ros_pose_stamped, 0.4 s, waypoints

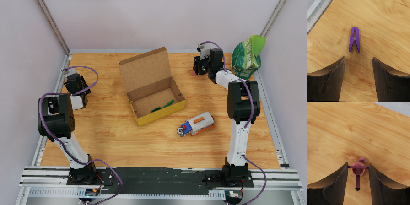R 585 -210 62, 78 36 -52, 42 -91 0, 37. L 450 434 38, 76 41 -51, 49 -87 3, 45. Camera -162 10 956, 50 2 -87, 1 -100 -1
right_pose: {position: {x: 0.5850, y: -0.2104, z: 0.0622}, orientation: {x: -0.851, y: -0.186, z: -0.479, w: 0.107}}
right_gripper: {position: 0.0372}
left_pose: {position: {x: 0.4495, y: 0.4336, z: 0.0382}, orientation: {x: -0.838, y: -0.227, z: -0.483, w: 0.112}}
left_gripper: {position: 0.0454}

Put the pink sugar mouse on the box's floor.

right_pose: {position: {x: 0.5855, y: -0.2103, z: 0.0695}, orientation: {x: -0.847, y: -0.187, z: -0.486, w: 0.106}}
right_gripper: {position: 0.0000}
left_pose: {position: {x: 0.4493, y: 0.4340, z: 0.0421}, orientation: {x: -0.838, y: -0.221, z: -0.485, w: 0.117}}
left_gripper: {position: 0.0465}
